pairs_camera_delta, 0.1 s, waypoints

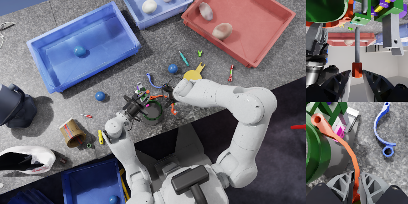R 91 -18 1140, -28 11 96, 59 -77 26, 7. L -31 -47 1030, 59 -68 43, -79 -60 14, 16. Camera 1257, 0 -24 -97

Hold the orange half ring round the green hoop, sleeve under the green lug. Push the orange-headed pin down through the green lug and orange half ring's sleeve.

R: position x=-12 y=-1 z=-6 rotation rx=+1.9 ry=+3.2 rz=-1.0 grip=-7 | L: position x=+0 y=+0 z=+0 rotation rx=-0.2 ry=-0.1 rz=+0.0 grip=-16
